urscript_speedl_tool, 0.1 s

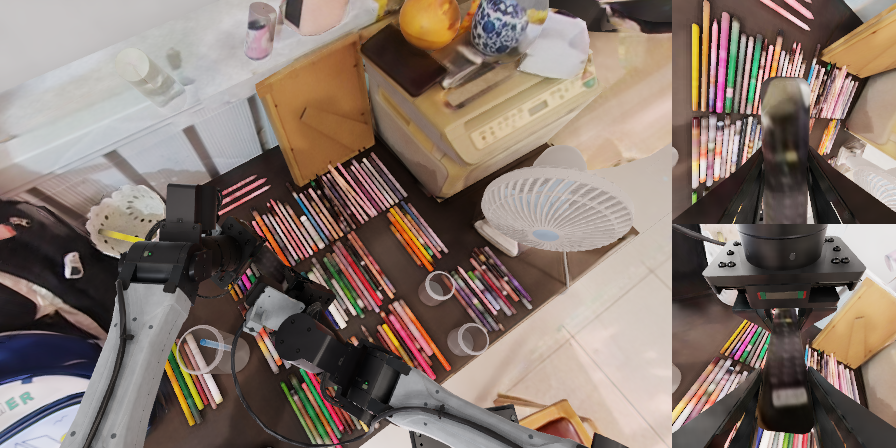R -94 603 141, -52 44 73, 58 -45 68, 42. L -150 622 207, 27 89 38, 59 -46 66, 40. Camera 793, 0 93 38, 100 0 0

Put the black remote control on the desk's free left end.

speedl(in_tool([0.000, 0.000, 0.000, 0.00, 0.00, 0.00]), a=5) # right
rq_move(164) # right
speedl(in_tool([-0.002, 0.004, 0.003, 0.00, 0.00, 0.00]), a=5) # left
rq_move(177) # left
